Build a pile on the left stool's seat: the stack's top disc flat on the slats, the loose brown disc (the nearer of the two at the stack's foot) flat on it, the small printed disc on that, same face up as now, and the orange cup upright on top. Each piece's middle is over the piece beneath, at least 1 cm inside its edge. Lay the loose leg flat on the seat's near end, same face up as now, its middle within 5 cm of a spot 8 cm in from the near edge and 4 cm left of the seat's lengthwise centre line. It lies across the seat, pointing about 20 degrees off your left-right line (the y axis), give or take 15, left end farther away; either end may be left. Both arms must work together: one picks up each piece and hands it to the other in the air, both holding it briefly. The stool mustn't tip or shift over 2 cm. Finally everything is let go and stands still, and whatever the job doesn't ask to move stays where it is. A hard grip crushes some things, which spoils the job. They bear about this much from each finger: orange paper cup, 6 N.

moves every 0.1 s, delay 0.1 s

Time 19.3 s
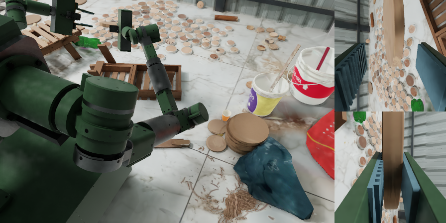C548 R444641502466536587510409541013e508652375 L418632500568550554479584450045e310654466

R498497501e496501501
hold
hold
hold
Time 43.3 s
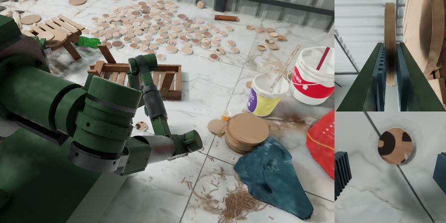C548 R466710427499600501584500555073e503665357 L345670521491501600500600499009e285677401

R503531503 L497518509
R503541503 L497523509
R501532501 L499518505
R500519500 L500510501
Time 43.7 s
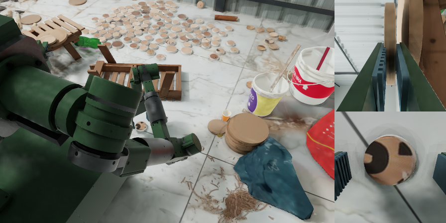C548 R467723429500600500584500554073e502667355 L344677525490501600500600499009e284677403

R500509499500499499460 L500505500501499501522
R500503499500499499460 L500502500501499501522
R500500500500500500460 L500500500500500500512
R500500500500500500460
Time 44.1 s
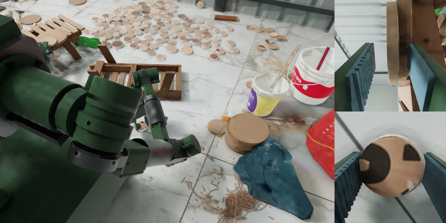C548 R468726429500600501584499555049e501667354 L344679525490500600499600500030e284677403

R500500500500500500460
R500500500500500500460
R500493500 L501500493500504500500
R500486500 L502499486500508500500
